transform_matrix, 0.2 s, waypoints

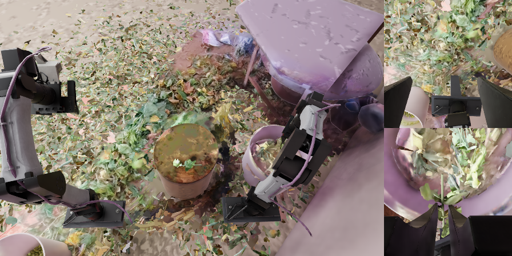R 243 -473 385, 13 -10 -99, -60 -80 0, 13. L 274 360 602, 50 2 -87, 2 -100 -1, 87. Camera -162 -48 1218, 50 -3 -86, -3 -100 2
right matrix: 0.792 -0.598 0.126 0.243 -0.590 -0.801 -0.097 -0.473 0.159 0.003 -0.987 0.385; gripper: 0.013
left matrix: 0.868 0.024 0.495 0.274 0.017 -1.000 0.017 0.360 0.496 -0.006 -0.869 0.602; gripper: 0.087

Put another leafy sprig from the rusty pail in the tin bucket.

right matrix: 0.792 -0.597 0.127 0.243 -0.589 -0.802 -0.097 -0.473 0.160 0.002 -0.987 0.355; gripper: 0.006
left matrix: 0.868 0.023 0.496 0.274 0.017 -1.000 0.017 0.360 0.497 -0.006 -0.868 0.602
